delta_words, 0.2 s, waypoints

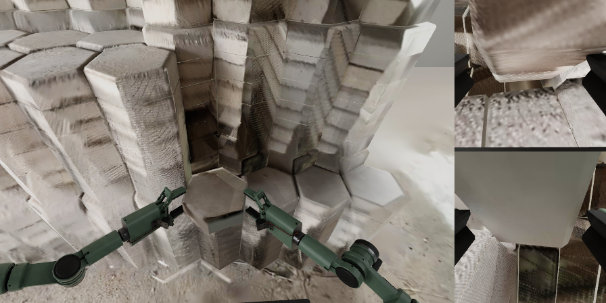R 63 595 431, -64 18 75, -12 -98 14, 74. L -145 591 433, 68 18 71, -12 98 -13, 74. Base. Head -4 42. Camera 1151, 0 66 75, 100 0 0

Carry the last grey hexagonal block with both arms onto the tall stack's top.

R left 6 up 1 away 5 tipright 1 open 1 L right 5 up 1 away 5 tipnear 1 tipleft 1 open 1 B500500500 E501500
